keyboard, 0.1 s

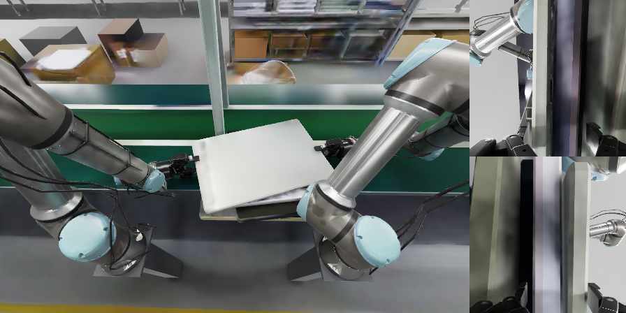R 330 642 487, -98 0 -18, 0 -100 0, 70. L -156 642 443, 97 0 23, 0 100 -1, 70. Camera 744, -1 80 60, 100 1 0

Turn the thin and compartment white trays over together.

R> a1 x1 L> d2 s5
